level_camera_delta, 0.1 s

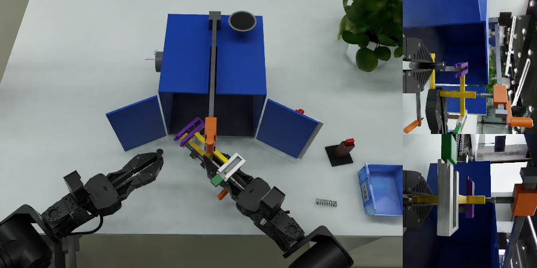R 9 771 331, -70 5 71, 72 0 70, 12. L -119 742 315, 77 11 63, 63 2 -78, 10. Camera 871, -1 89 46, 100 1 0

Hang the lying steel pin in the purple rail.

R500500500500500500488 L525486501509490489490
